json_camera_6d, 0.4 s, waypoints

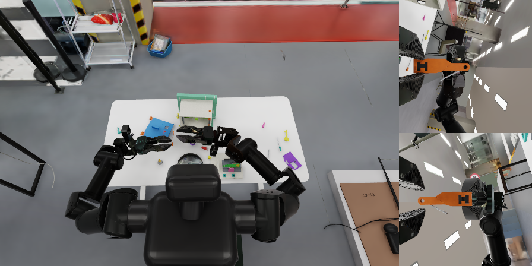R -100 1 1085, -99 -9 -10, 0 71 -71, 30. L -144 49 1133, 99 -9 -8, 0 71 -71, 22. Camera 1256, -1 -49 -87
{"right": {"position": [-0.100, 0.001, 1.085], "rotation": [-0.130, 0.700, 0.702, 0.005, 0.708, -0.706], "gripper": 0.030}, "left": {"position": [-0.144, 0.049, 1.133], "rotation": [-0.119, -0.701, -0.703, 0.001, 0.708, -0.706], "gripper": 0.022}}

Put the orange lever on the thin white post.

{"right": {"position": [-0.111, 0.000, 1.082], "rotation": [-0.132, 0.698, 0.704, 0.007, 0.711, -0.703], "gripper": 0.000}, "left": {"position": [-0.144, 0.049, 1.133], "rotation": [-0.119, -0.701, -0.703, 0.001, 0.708, -0.706], "gripper": 0.000}}
